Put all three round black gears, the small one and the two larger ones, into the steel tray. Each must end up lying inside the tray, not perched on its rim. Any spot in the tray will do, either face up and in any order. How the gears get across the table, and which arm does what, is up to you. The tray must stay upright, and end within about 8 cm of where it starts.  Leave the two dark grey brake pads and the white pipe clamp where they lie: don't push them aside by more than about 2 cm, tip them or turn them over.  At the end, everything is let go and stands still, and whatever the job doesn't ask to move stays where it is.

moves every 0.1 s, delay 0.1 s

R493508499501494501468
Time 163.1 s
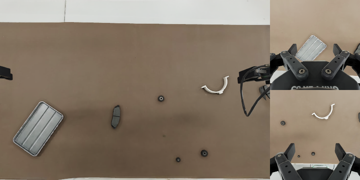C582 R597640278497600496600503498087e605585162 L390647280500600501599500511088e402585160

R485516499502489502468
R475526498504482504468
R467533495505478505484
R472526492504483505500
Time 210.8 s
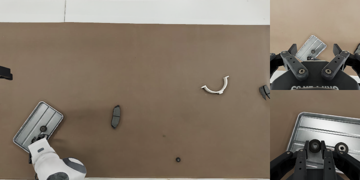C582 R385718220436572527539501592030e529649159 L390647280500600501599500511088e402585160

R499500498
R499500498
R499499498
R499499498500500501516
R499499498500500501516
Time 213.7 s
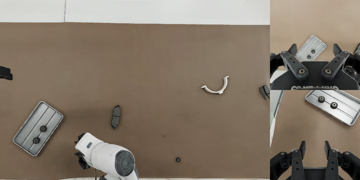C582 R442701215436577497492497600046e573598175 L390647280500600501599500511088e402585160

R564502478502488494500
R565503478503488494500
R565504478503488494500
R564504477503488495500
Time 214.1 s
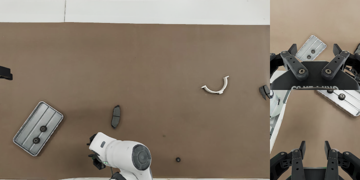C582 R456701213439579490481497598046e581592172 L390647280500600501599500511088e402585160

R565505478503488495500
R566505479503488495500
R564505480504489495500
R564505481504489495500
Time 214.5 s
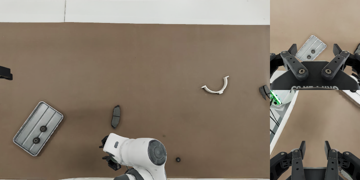C582 R471701210443581483469498595046e587588164 L390647280500600501599500511088e402585160

R564505481504489495500
R563505482504489496500
R563506483504489496500
R563506483504489497500
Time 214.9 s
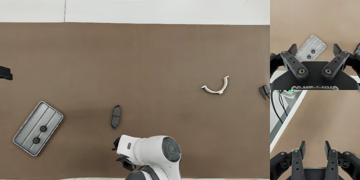C582 R485702208449583478458498591046e590584154 L390647280500600501599500511088e402585160

R561506483503490497500
R561506482503490497500
R561506482503490497500
R560506483503489497500
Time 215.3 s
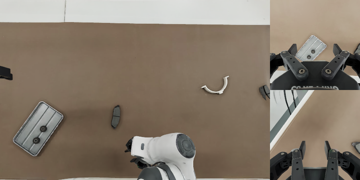C582 R500704206453584473448499585046e592583147 L390647280500600501599500511088e402585160

R561507483504489497500
R562508483504488496500e502500457
R561509483504488496500e502501459
R562510483504488496500
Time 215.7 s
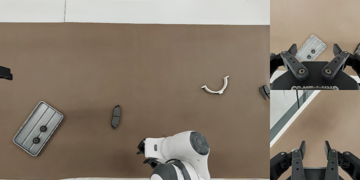C582 R514705204458585469439499579046e594582141 L390647280500600501599500511088e402585160

R562511483504488496500
R560511482503488496500
R559511482503488496500
R559512482503488497500
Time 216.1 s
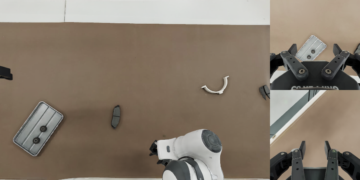C582 R528708203464587466431500572046e594582136 L390647280500600501599500511088e402585160

R557512482503488497500
R554513482503489497500
R548512483503491498500
R542511483503492498500
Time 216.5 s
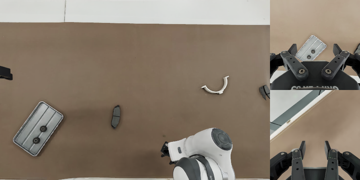C582 R542711201470588463424501564046e595582134 L390647280500600501599500511088e402585160

R536510484503493498500
R530508485502494499500
R525508485502495499500
R522509486502496499500
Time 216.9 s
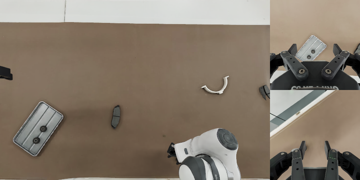C582 R550713200474589462420502560046e595582134 L390647280500600501599500511088e402585160

R520509487502497500500
R519510487502498500500
R519510489503498500500
R519511490503498500500
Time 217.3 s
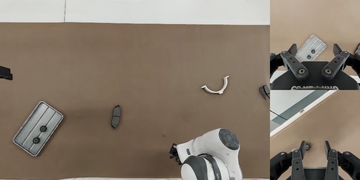C582 R552715199474588461420502559046e595582134 L390647280500600501599500511088e402585160

R517510491503498499500
R515509491503499499500
R512508492503498499500
R511507492503498500500e504501488
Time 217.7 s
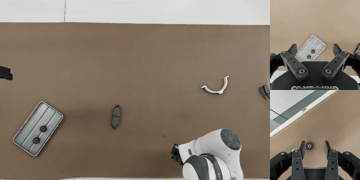C582 R554716199474588461420503559046e595582134 L390647280500600501599500511088e402585160

R511506492503498500500
R510506492503498500500
R508507490503498500500
R507507489503498500500
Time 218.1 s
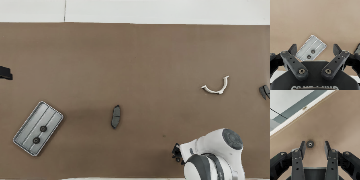C582 R555716199474588461420502560046e596582134 L390647280500600501599500511088e402585160

R507507489503498499500
R507507489503498500500
R507507490503498500500
R507507490503498500500
R506506490503498500500
R506506490503497500500
R506506490503497500500
R506506490503497500500
R506506490503498499500
R506506490503498499500
R506505491503498499500
R506504492
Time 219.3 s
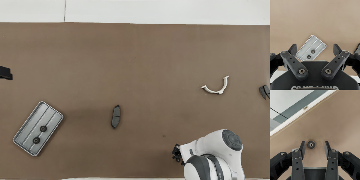C582 R555717199474589461420502559046e596582134 L390647280500600501599500511088e402585160

R506503493
R506503493
R506503493
R506502493
R505501494
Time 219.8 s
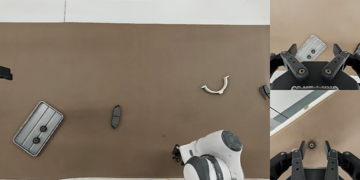C582 R556718198475589462419502559046e596582134 L390647280500600501599500511088e402585160

R503500496
R502499498
R501499498
hold
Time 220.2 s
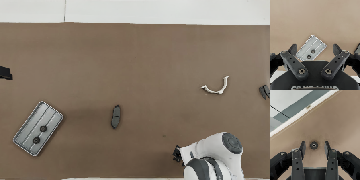C582 R557718197476589463419502558046e596582132 L390647280500600501599500511088e402585160

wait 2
R501502499
R501505499
R500506499
R499507499
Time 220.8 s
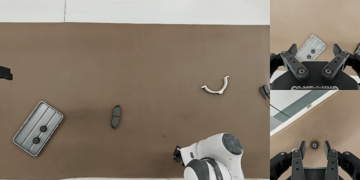C582 R557719197476590463419502558046e596583132 L390647280500600501599500511088e402585160

R498509499
R497508499
R496510499
R495511500
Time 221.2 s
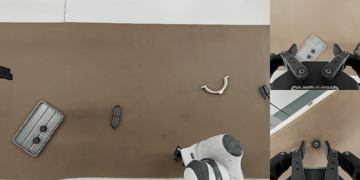C582 R558720197477590464418502558046e596582132 L390647280500600501599500511088e402585160

R494511500
R493509499498501502500
R493508499497501502500
R492506499497501502500
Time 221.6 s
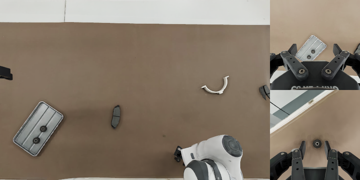C582 R559721197477591465419502558046e596582133 L390647280500600501599500511088e402585160

R492506500498501502500
R492505500498501502500
R492505500498501502500
R492505500498501502500
R492505500498501502500
R492505500498501502500
R492504500498501502500
R493503501
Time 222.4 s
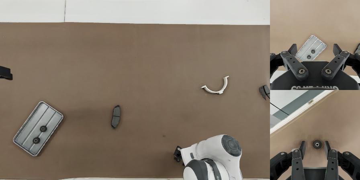C582 R558723196476590464419502558046e596582134 L390647280500600501599500511088e402585160

R495501502
R496499503
R496498503
R496498503
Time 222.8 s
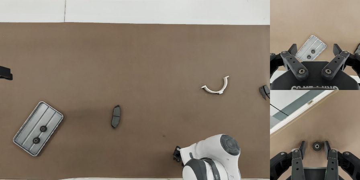C582 R558723196476590464419502559046e596582136 L390647280500600501599500511088e402585160

R496498503
R497498502
R498499502
hold
